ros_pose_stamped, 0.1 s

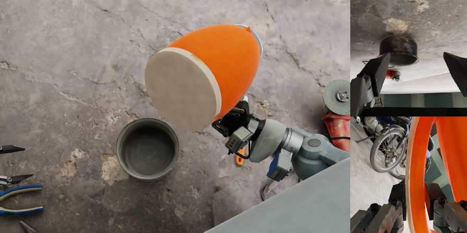R 385 -129 322, 80 59 14, 22 -50 84, 20. L 459 271 174, -5 -71 -71, 100 -6 0, 66. Camera 107 50 1189, 28 -14 -95, -44 -90 0
right_pose: {position: {x: 0.3854, y: -0.1292, z: 0.3221}, orientation: {x: 0.444, y: 0.482, z: 0.742, w: 0.141}}
right_gripper: {position: 0.0199}
left_pose: {position: {x: 0.4590, y: 0.2706, z: 0.1742}, orientation: {x: 0.674, y: 0.632, z: -0.280, w: 0.262}}
left_gripper: {position: 0.0660}

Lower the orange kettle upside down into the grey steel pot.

right_pose: {position: {x: 0.3723, y: -0.0907, z: 0.3311}, orientation: {x: 0.464, y: 0.446, z: 0.763, w: 0.058}}
right_gripper: {position: 0.0000}
left_pose: {position: {x: 0.4592, y: 0.2706, z: 0.1745}, orientation: {x: 0.674, y: 0.632, z: -0.280, w: 0.262}}
left_gripper: {position: 0.0659}
